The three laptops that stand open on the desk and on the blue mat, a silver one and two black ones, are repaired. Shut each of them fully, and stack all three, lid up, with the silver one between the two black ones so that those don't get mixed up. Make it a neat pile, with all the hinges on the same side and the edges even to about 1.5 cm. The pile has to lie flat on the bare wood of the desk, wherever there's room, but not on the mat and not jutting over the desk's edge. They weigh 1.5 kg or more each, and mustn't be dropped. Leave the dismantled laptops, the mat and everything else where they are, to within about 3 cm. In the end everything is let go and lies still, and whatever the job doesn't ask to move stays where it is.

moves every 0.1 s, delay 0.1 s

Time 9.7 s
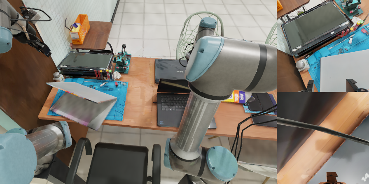C551 R580682438500600500438500579000 L393628411505595531584513447045

R505448418500519500500 L549583487477538511467
R503463422500518500500 L549584487477538509469
R501485426499516500500 L538587484481539507478
R499502430499515501500 L528590482485540505480
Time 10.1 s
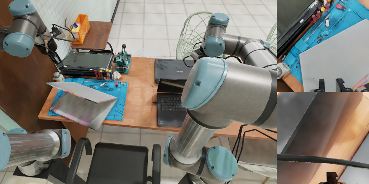C551 R581668419501600501452500588000 L405648408502599511562508422013

R498519430499514501500 L513582477490537504493
R497531430500515501500 L502573472494533502495
R497542432500515500500 L493566466497531501500
R497551434500515500500 L487562461499530501500
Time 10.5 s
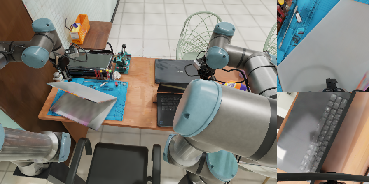C551 R581671402500600500463500593000 L409668403500600501535501406000

R497559440500515500500 L483563459500531500500
R497565445500515500500 L482566459500532500500
R497567454500515500500 L484566464500530500500
R498567461500514500500 L487565469500529500500
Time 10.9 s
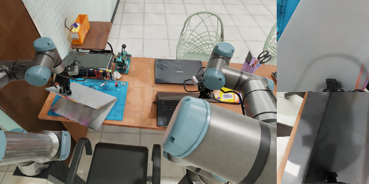C551 R581684387500600500474500597000 L406683394500600500509500400000

R498564470500513500500 L490562476500527500500
R498561477500512500500 L492560481500525500500
R498551483499510500500 L494551487500521500500
R499542488499508500500 L496542490500517500500
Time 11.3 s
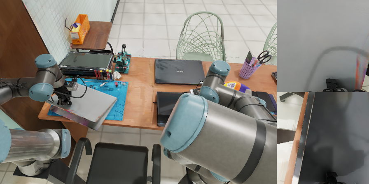C551 R581699379500600501485500599000 L403699387500600500486500401000

R499528492499506500500 L498529494500511500500
R499518495500504500500 L499518496500507500500
R500510497 L499510498500504500500
R500505498 L500505499
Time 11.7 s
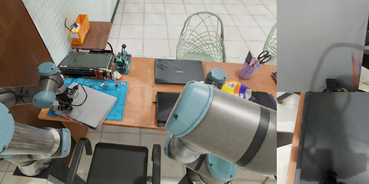C551 R580707377501600500490500600000 L402706386500600500475500403000

R500503498 L500502499
R499502499
R499502499
hold
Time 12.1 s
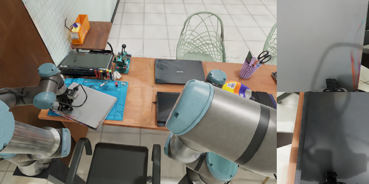C551 R581708377501600500491500600000 L402707385500600500474500403000

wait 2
L500501500
R500501500 L500502500
L500503500
R500502500 L500504500
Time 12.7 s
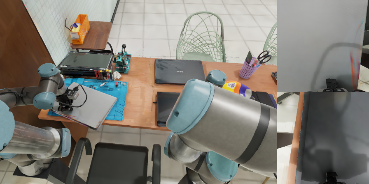C551 R580708377500600500492500600000 L402708385500600500474500404000

L500503500
R500502500 L500503500
R500502500 L500503500
R500502500 L500503500
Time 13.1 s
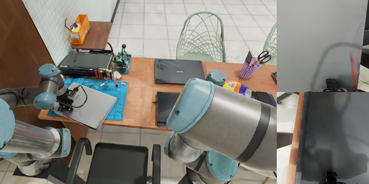C551 R580709377500600500492500600000 L402708385500600500474500404000

R500502500 L500503501
R500503500 L500503501
R500503500 L500504501
R500504500 L500504500
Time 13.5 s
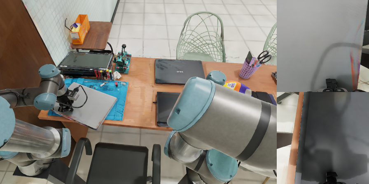C551 R580709377500600500492500600000 L402709385500600500474500404000

R500503500 L500503500
R500503500 L500503500
R500503500 L500503500
R500502500 L500503500
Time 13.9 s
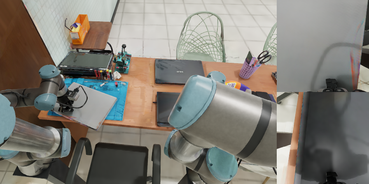C551 R580710377500600500492500600000 L402710385500600500474500404000

L500503500
L500503500
L500502501
L500503501
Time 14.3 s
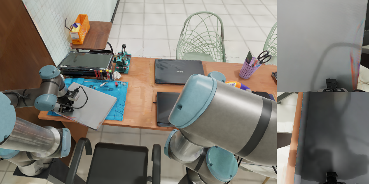C551 R580710377500600500492500600000 L402710385500600500474500404000

L500500500
hold
L500499499
L500498499
L500497499
L500497499
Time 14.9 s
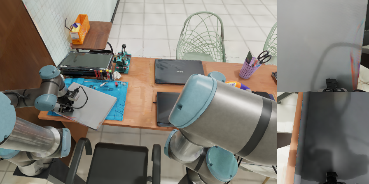C551 R580710377500600500492500600000 L403710385500600500474500403001

L500498500
L500498501
hold
hold
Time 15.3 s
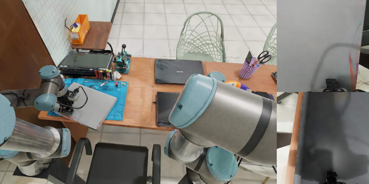C551 R580710377500600500492500600000 L403710385500600500474500403001

R501488500500501500540 L500487501501501500500
R503476500500501501540 L500474501501502500500
R521468502500503501540 L498458511502509501514
R539464504500505502540 L496445521502515501511
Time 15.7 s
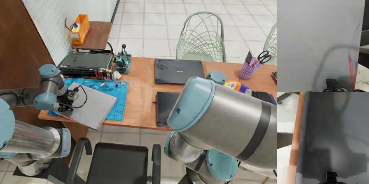C551 R580708377500600500492500600007 L403707385500600501473501404001

R560475506500507503540 L491453547504526502530
R576486507500508504540 L487464568505535503529
R584500508500508504540 L484476587506542505535
R587511508500508504540 L482485598506547506536
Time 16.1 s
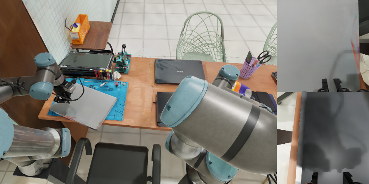C551 R593702378498600500497500600047 L401696395499600504456503410019

R570525507500507503534 L481495604506549507540
R552537505500505502520 L481503605506549508536
R530543503500503501508 L483514595505544507533
R513547502500502501507 L484524584504539507529
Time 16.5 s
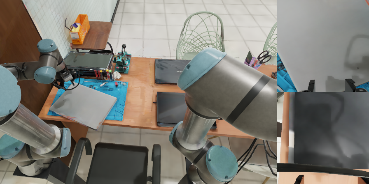C551 R610707380495600500502500600083 L396694419497599510424504435055

R500540501 L488526564503530506518
R493532501 L491525548502523505514
R492521500 L494518530502515503500
R493513501 L496512518501509502500
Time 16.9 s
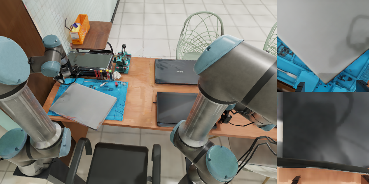C551 R612717381495600500503500600087 L393699436495599514409501458078

R496507500 L498507509501505501500
R498503500 L499504505
R499502500 L499502502
hold
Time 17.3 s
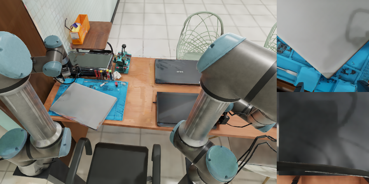C551 R610719381495600500504500600087 L393701439495599515407500464080

hold
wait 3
R494499502
R489499504
R484498506
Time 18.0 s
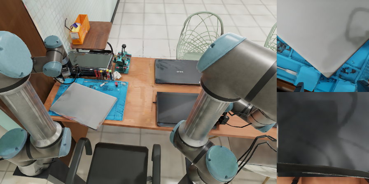C551 R610719381494600500504500600087 L392701439495599515407500464080

R480497508
R477498509
R476498509
R476499509
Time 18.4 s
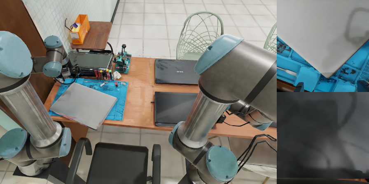C551 R605719383495600500504500600087 L392701439495599515407500464080

R477499508
R478498508
R478498508
R475497509
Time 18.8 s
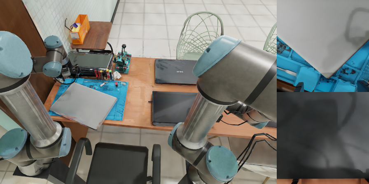C551 R602719384495600500504500600087 L392701439495599515407500464080

R477497508
R481496507
R482496507
R479496508
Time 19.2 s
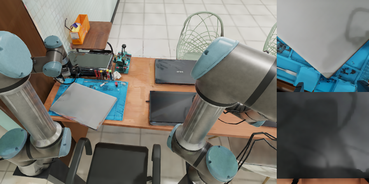C551 R598718385495600500504501600087 L392701439495599515407500464080

R481497507
R486498506
R489498505
R491498504
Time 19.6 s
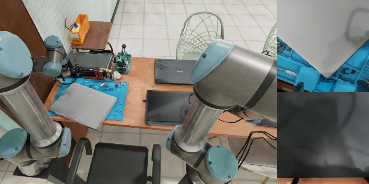C551 R594718386495600500504501600087 L392701439495599515407500464080

R492497503
R493498503
R494498503
R494498503
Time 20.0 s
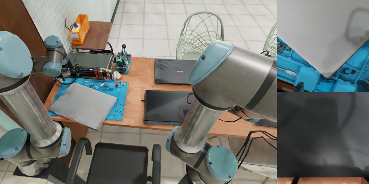C551 R592717387495600500504500600087 L392701439495599515407500464080

R495498503
R495498502
R495497502
R495497502
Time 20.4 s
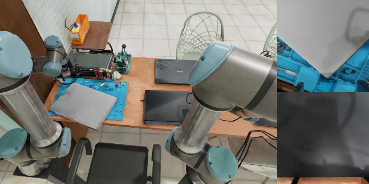C551 R591717388495600500504500600087 L392701439495599515407500464080

R495496502
R495496502
R495496502
R495496502
